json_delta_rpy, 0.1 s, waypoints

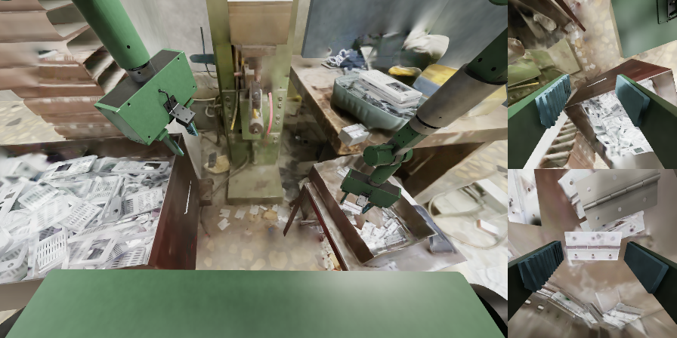R 464 -384 653, -1 0 -100, 53 85 0, 75. L 434 158 1004, 16 -6 -99, -91 37 -17, 55. Base. Head 0 50. Camera 138 0 1259, 64 1 -77, 1 -100 0

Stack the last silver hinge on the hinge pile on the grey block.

{"right": {"position": {"x": 0.3, "y": 0.0, "z": -0.8}, "rotation": {"roll": 0.0, "pitch": -0.3, "yaw": 0.3}}, "left": {"position": {"x": -0.4, "y": 0.1, "z": -0.4}, "rotation": {"roll": 0.2, "pitch": 0.6, "yaw": 0.2}, "grip": 0.64}, "head": {"pan": 0.0, "tilt": -0.2}}
